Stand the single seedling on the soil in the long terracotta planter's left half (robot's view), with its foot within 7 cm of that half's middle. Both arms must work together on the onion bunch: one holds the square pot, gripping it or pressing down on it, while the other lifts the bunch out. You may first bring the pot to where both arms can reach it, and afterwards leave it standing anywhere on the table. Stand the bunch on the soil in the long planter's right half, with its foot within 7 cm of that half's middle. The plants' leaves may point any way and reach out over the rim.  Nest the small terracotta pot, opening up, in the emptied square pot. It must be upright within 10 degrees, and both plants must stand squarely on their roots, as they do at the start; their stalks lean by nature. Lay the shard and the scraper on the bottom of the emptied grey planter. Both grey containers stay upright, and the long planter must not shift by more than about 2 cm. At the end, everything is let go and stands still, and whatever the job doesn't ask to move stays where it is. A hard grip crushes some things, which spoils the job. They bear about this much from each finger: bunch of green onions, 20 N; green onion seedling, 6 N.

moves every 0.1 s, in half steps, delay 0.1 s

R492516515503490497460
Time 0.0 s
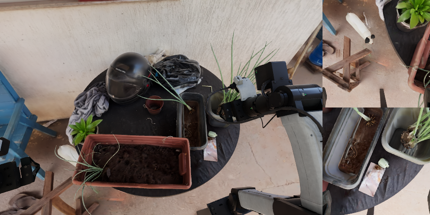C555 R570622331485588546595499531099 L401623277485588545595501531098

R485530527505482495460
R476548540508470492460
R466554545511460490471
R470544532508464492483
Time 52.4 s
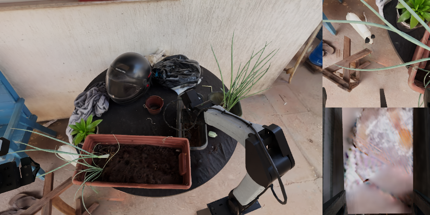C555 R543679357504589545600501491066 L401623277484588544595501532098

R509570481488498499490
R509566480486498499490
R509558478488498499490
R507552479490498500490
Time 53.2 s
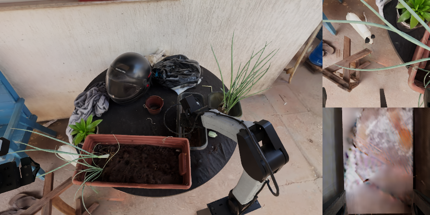C555 R543688357504589545600501491066 L401623277484588544595501532098

R508546477490498500490
R509538478490498500490
R509534478490498500490
R508532477490498500490
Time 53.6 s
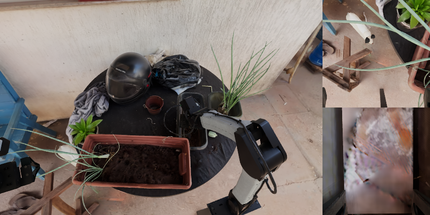C555 R543690357504589545600500491066 L401623277484588544595501532098

R508532477490498500490
R508532477490498500490
R506524483492498498490
R502514490
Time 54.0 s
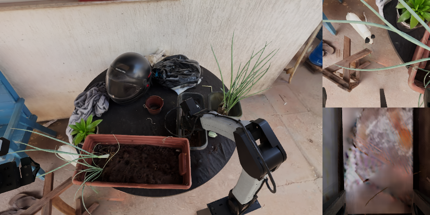C555 R544693355504591542600500491066 L401623277484588544595501532098

R501506496
hold
hold
hold
R500500500500500500514
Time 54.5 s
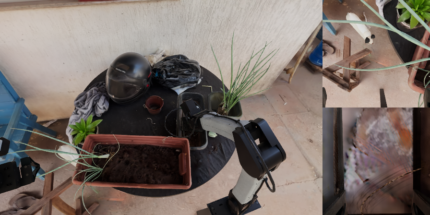C555 R544694355504591541600499492066 L401623277484588544595501532098

R500500500498500500506
hold
hold
hold
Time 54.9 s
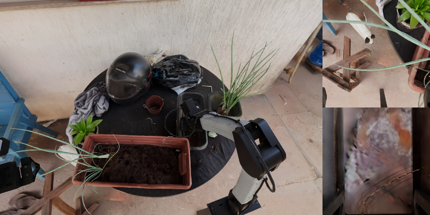C555 R544694355504591541600499492070 L401623277484588544595501532098

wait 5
R500472502
R500446502
R498416508
R496390516511500505500
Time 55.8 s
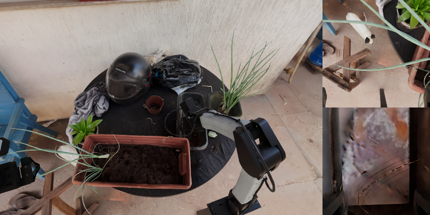C555 R545693352506594535600496493070 L401623277484588544595501532098

R497370522519506509472
R501364523520510509472
R513378515520524509487
R526392512522540509500
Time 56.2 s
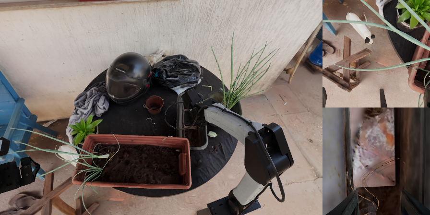C555 R546678353506593535600497491043 L401623277484588544595501532098

R550402508522550509500
R570404507524556510500
R581410505524554510500
R583414504525550508500
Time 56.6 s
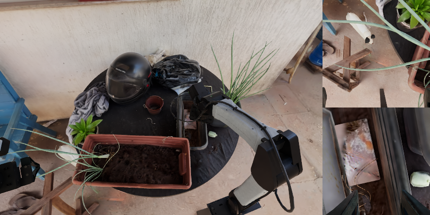C555 R553667352511592537595500470043 L401623277484588544595501532098

R574424501523542508500
R577430498521540505500
R579434496521540505500
R577438496521538505500
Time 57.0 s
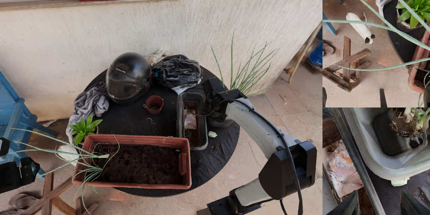C555 R566660351517591538587504451043 L401623277484588544595501532098

R580448494520538503500
R584460491520538503500
R583470489518536502500
R577486486516536502500
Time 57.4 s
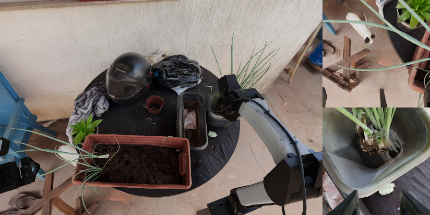C555 R579655351522589540576510436043 L401623277484588544595501532098

R565498487514532501500
R556504489510528500500
R548502489510524500500
R535496492510518500500
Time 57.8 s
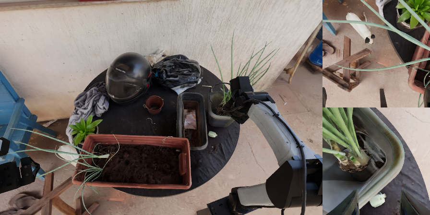C555 R589656349526588539566513426043 L401623277484588544595501532098

R524498495511514498500
R516500500511510498500
R516502500509508498500
R517502498507508498500
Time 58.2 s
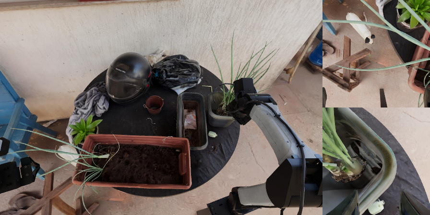C555 R592658350528588539562514423043 L401623277484588544595501532098

R515504499507506498500
R515506499506506499500
R513506499504506499500
R509504498
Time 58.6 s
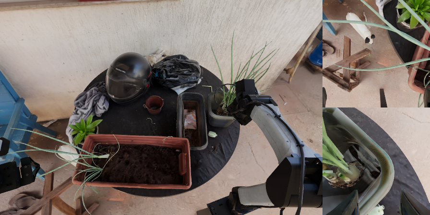C555 R595659350529587539560515422043 L401623277484588544595501532098

R504502499
R502502499
hold
hold
hold
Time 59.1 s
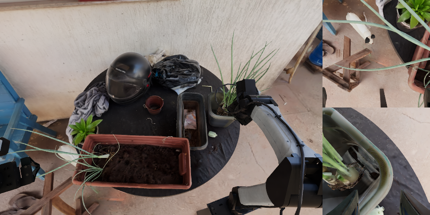C555 R595660350529587539560516422043 L401623277484588544595501532098

R503500497
R502498499
R502494499
R502494499
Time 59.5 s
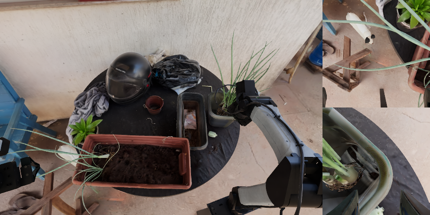C555 R595661350529587539560516421043 L401623277484588544595501532098

R502494499
R502494499
R502494500
R500496500
